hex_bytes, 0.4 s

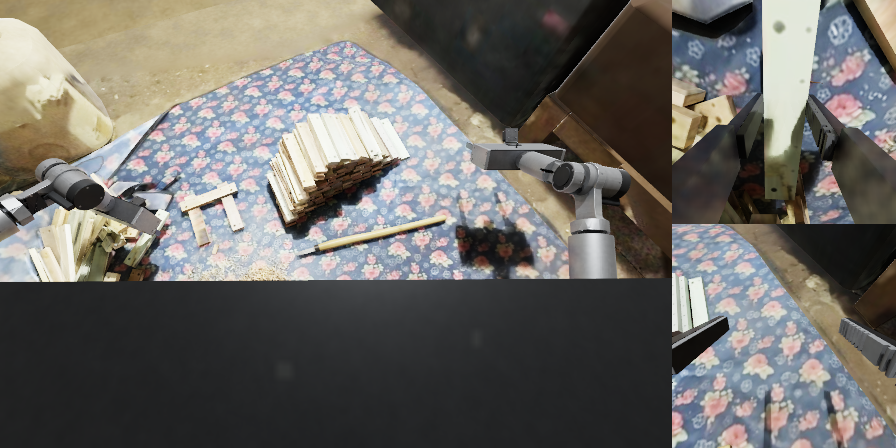R 395 675 511, 1 68 73, 100 -1 0, 92. L -492 794 323, 1 100 5, 93 1 -36, 30. Base. Camera 842, 0 92 40, 100 0 0

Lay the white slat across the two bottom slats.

800800800800800800000A84C2777A7B57CED1FFFF800800804
